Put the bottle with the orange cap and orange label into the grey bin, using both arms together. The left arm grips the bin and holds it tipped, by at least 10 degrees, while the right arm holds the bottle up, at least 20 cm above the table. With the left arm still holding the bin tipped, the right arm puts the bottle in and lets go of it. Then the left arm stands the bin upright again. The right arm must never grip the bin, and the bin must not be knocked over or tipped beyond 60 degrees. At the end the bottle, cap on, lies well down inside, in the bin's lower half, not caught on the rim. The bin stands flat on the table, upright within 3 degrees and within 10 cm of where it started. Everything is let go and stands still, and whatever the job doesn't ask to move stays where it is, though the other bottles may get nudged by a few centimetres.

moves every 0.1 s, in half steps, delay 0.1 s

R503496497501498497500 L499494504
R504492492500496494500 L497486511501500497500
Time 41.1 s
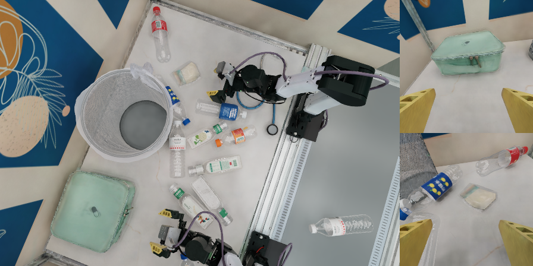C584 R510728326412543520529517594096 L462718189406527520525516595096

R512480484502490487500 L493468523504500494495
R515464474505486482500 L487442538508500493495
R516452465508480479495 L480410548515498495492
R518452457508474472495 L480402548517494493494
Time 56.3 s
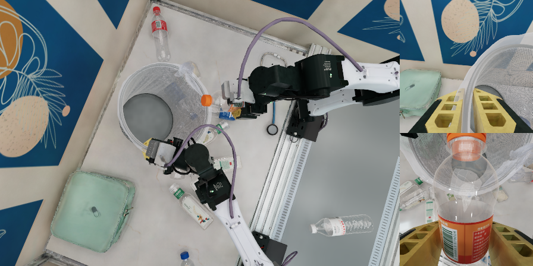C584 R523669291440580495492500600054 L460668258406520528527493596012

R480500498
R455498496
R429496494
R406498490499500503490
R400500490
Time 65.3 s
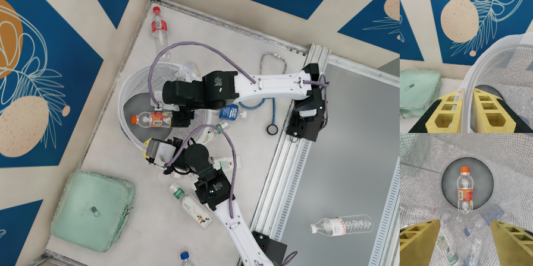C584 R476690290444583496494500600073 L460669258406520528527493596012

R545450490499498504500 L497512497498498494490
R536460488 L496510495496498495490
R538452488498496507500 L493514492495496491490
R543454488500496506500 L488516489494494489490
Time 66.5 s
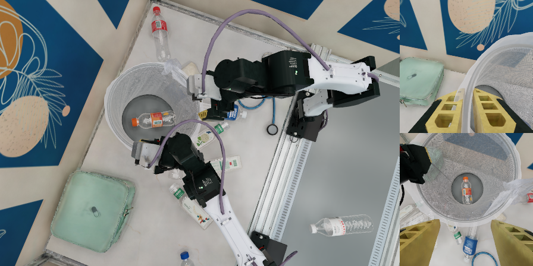C584 R501659291431573495493501600073 L453672257408536519515487598012

R542470493500498500500 L481522474491494484490
R544458494499498504500 L477520474492492482490
R536456495498498507500 L480516477491494486490
R534452495499498509500 L476518472493492483490
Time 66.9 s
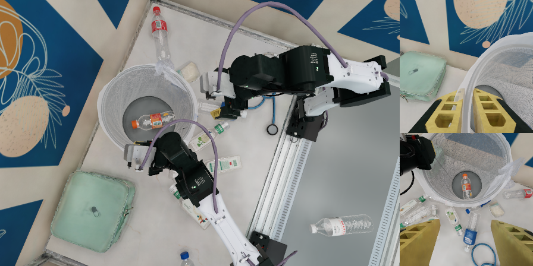C584 R508656291433574495493501600073 L450674255410541516511486598012

R525460494499498509500 L475516468494490483490
R510476493 L469516468494490483490
R501488491 L466514467497490484490
R493490492 L469512468498492486490
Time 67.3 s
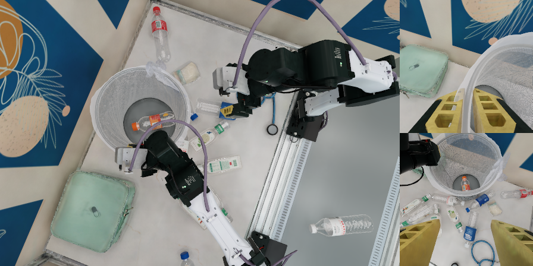C584 R513651292430572494492501600073 L446676253414549513505484599011

R491490492 L470508472496492489490
R491490490 L471504476497494490490
R491490490 L472500478498494492490
R491492490 L474496477499496496490
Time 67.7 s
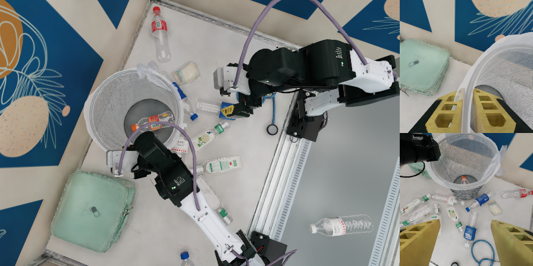C584 R513650291430571494492501600073 L441679252418556511502483598011

R490496495 L474492479500494500490
R489500499 L477488480501494502490
R489504499 L476486483503494503490
R489508499 L477484482504494505490
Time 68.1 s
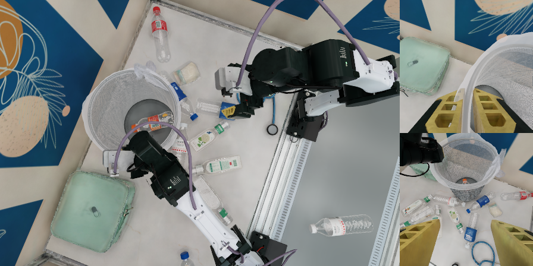C584 R513649291429570493491501600073 L440679252419557511502483599011

R491506499 L479484481504494505490
R494504500 L481484481502494506518
R496500499 L482484483502494506518
L481484481502494508515
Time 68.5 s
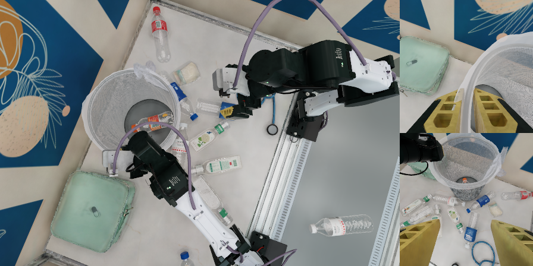C584 R513650291430571494491501600073 L440680253420559513502482598028

L478476478501492510500
L480472477501492510500
L481474479501492510500
L488468481502494512500
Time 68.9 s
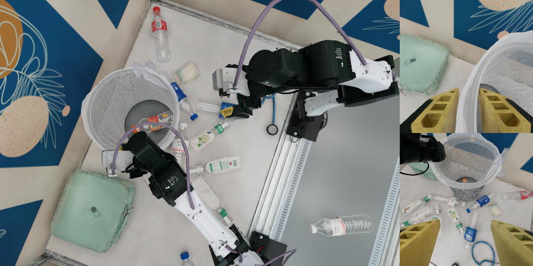C584 R513650291430571494491501600073 L439681252420559512502482598028

L494462487502494512500
L507448489500494515500
L513434489501494516500
L521418487500494521515
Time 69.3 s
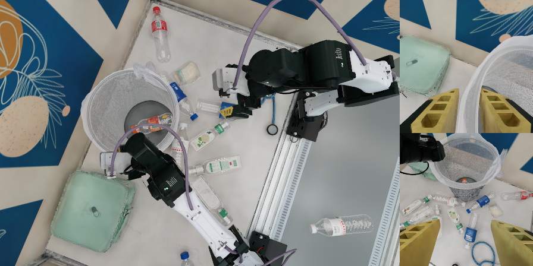C584 R512650291429570493491501600073 L438680251419557510500482598028

L528406489501496523515
L533398492504498524508
L535402497507500521500
L534402500509502520513
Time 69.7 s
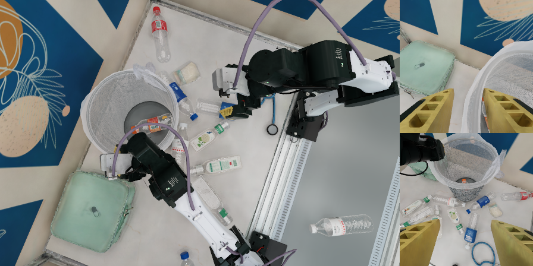C584 R512650290429570493491501600073 L439677249416554506497485599043

L529406499509502520513
L527408500508502518507
L529410499508502518500
L530408501510502518500
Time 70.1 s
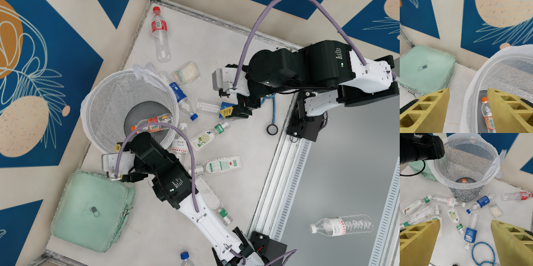C584 R512650290429570493491501600073 L440675249414552505497486599055

L530404501510502518505
L531400498512502519505
L530406497510502518500
L528422497509502514500
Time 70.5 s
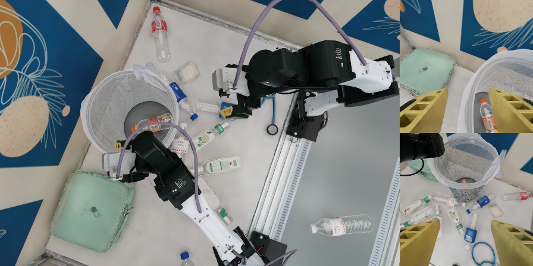C584 R512650290429570493491501600073 L441671249413549505497485599060

L527428498508502512500
L525428498508502512500
L525428498508504512500
L525432498508504512500
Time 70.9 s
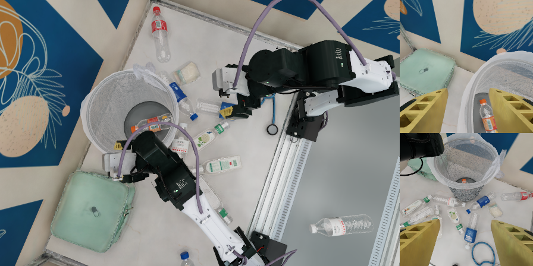C584 R512650290429570493491501600074 L441669249412547505497484599060

L522444497507504508500
L515454495507502508500
L505476496
L498496501
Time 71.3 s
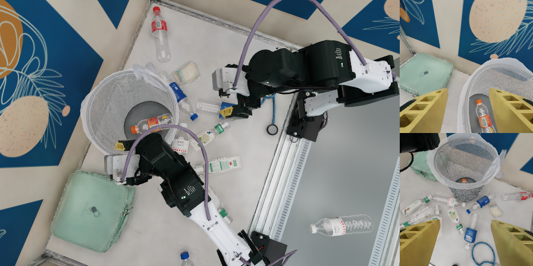C584 R512650290429570493491501600074 L444660248410543508499481598060

L496510506
L494516506
L496516506
L497512505
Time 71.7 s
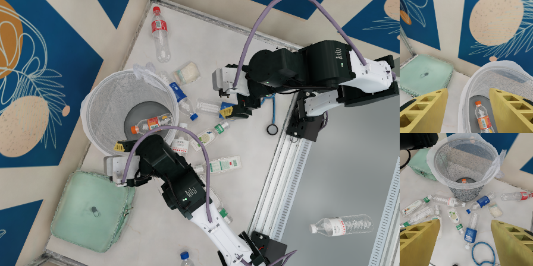C584 R512650290429570493491501600074 L444660248410543508499481598060

L497506503
L499502503
L499504503
L499504503
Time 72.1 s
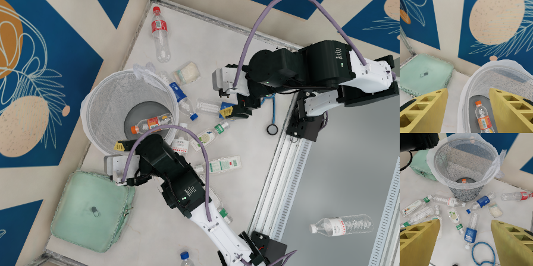C584 R512650290429570493491501600074 L444661249410543508500481598060

L499504503
L499504503
L499504503
L498504501
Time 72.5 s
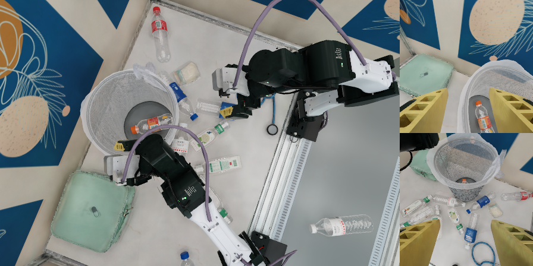C584 R512650290429570493491501600074 L444661249410543508500481598060

L498504501
L499504503
L499504503
L500504500
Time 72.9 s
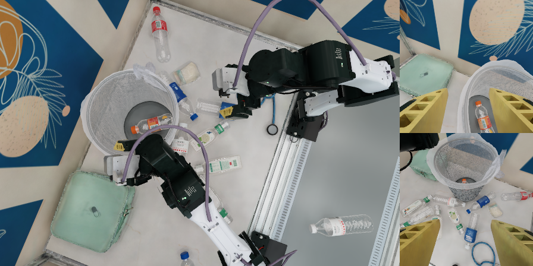C584 R512650290429570493491501600074 L444661249410543508500481598060

hold
L498504501
hold
hold
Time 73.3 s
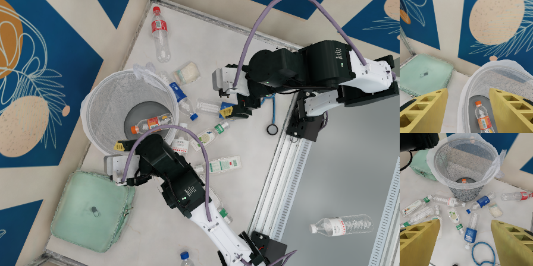C584 R512650290429570493491501600074 L444661249410543508500481598060

L501504502
done
